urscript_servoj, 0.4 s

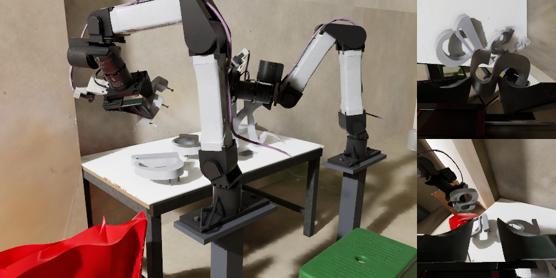R joints 49 97 39 68 -1 26, 302 80 206, 64 75 16, 73 -54 -42, 59. L joints 24 96 88 -80 37 -18, 292 295 200, 26 -54 -80, 57 -58 58, 63. Camera -538 835 378, 71 -65 -26, -67 -74 0
servoj([0.8506, 1.6995, 0.6720, 1.1896, -0.0131, 0.4472]) # right
rq_move(83) # right
servoj([0.4121, 1.6735, 1.5312, -1.4014, 0.6511, -0.3177]) # left
rq_move(69) # left

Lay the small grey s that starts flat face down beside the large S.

servoj([0.8598, 1.7815, 0.7408, 1.2598, -0.0415, 0.4403]) # right
rq_move(86) # right
servoj([0.5313, 1.6656, 1.3554, -1.5232, 0.8840, -0.2822]) # left
rq_move(120) # left
